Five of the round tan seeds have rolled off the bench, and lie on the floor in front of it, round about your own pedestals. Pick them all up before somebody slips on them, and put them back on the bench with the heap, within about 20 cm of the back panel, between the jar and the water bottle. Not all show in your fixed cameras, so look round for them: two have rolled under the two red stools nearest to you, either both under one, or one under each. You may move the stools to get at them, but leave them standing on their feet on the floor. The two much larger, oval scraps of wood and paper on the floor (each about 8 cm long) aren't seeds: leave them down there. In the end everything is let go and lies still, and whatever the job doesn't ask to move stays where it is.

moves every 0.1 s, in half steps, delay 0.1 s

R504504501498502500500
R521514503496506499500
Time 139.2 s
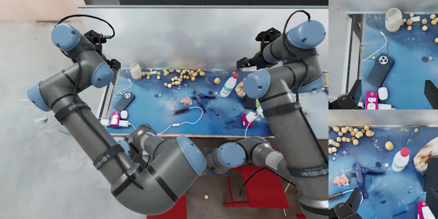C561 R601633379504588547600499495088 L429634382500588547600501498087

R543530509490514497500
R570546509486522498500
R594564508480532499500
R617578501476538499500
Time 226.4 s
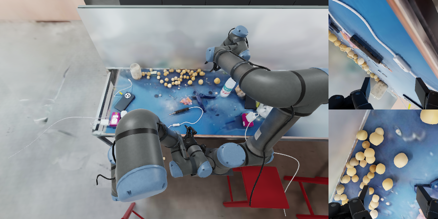C561 R578694441471595512545525414067 L524729326479547586425548455065

L411632356500570595500
L398610382505566588500
L394586410510560579500
L400564438513552571500
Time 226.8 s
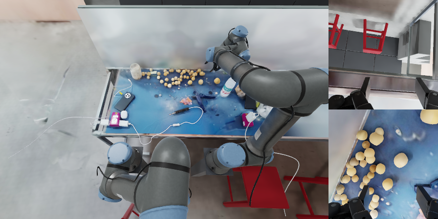C561 R578694441471595512545525414067 L505752301495536593400492498065

L414544460513544559500
L435530476511532543500
L460516489507520525500
L481506496503508512500
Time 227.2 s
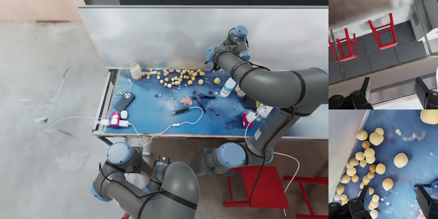C561 R578694441471595512545525414067 L494757297504530595406468514065

L494500501
hold
hold
hold
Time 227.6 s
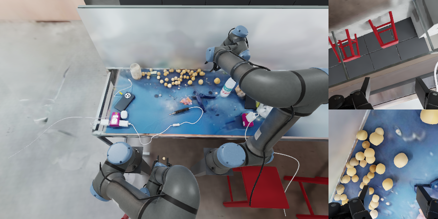C561 R578694441471595512545525414067 L494758297504530595407466515065

L504504500
L516522496500498498500
L531548492498494496500
L547576490493490495500
L557602489491486493500
L565628490491482493500
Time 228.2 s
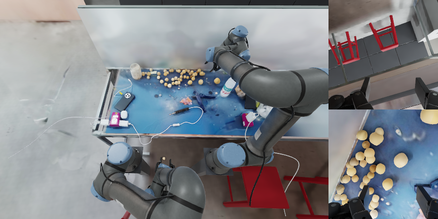C561 R578694441471595512545525414067 L501769295501533594406469511065

L570654495489480491500
L571676501489478489500
L567696508486476488500
L558714515486474488500
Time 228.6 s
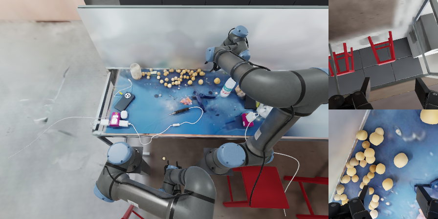C561 R578694441471595512545525414067 L514800294491540591403476500065

L545726523484474486500
L528734531486476486500
L512738535486476484500
L493736537486476486500
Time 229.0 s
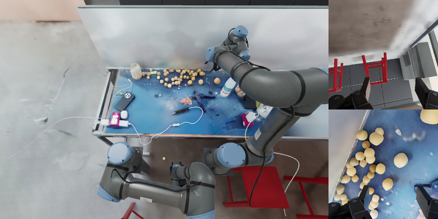C561 R578694441471595512545525414067 L521841299481549585402485487065

L476730537486476484500
L458718535488476485500
L446702533488478483500
L439682528488480485500
